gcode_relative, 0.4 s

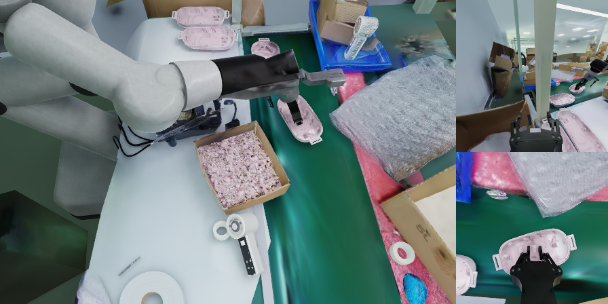R 616 -193 -9, 37 3 -93, 7 -100 0, 23. L 366 320 166, 93 -28 -24, -29 -96 0, 69. Camera 366 -714 790, 3 46 -89, 100 -7 -1

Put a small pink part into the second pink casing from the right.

T1 G91 G1 X-0.2 Y0.4 Z8.1 A0.0 B0.1 C0.0 S24.2
